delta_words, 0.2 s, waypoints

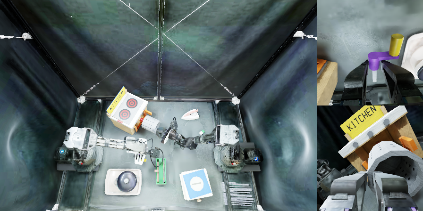R -16 1110 368, -90 8 43, 40 58 71, 8. L -117 1158 229, -16 99 6, -14 4 -99, 21. Camera 1231, 1 90 44, 100 -1 0

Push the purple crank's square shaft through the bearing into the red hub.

R tipaway 0 close 8 L left 43 up 57 away 23 tipnear 3 ccw 4 close 21
